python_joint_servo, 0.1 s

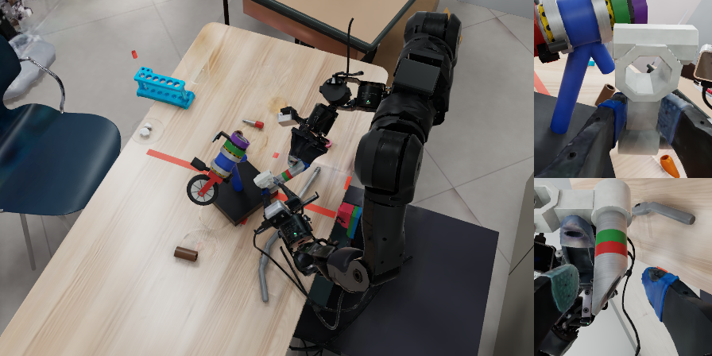R joints -10 10 -7 101 72 -13 -70, 204 15 160, 17 86 -49, -18 -46 -87, 44. L joints 9 -27 34 64 -27 -36 -52, 243 75 154, 75 -64 18, -64 -62 47, 20. Camera -20 739 1240, 21 -52 -83, -93 -38 0
right.servo_j([-0.174, 0.181, -0.118, 1.755, 1.258, -0.227, -1.216])
right.gripper.move(0.044)
left.servo_j([0.151, -0.474, 0.593, 1.125, -0.478, -0.626, -0.907])
left.gripper.move(0.020)

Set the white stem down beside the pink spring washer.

right.servo_j([-0.165, 0.164, -0.137, 1.734, 1.242, -0.217, -1.196])
left.gripper.move(0.000)
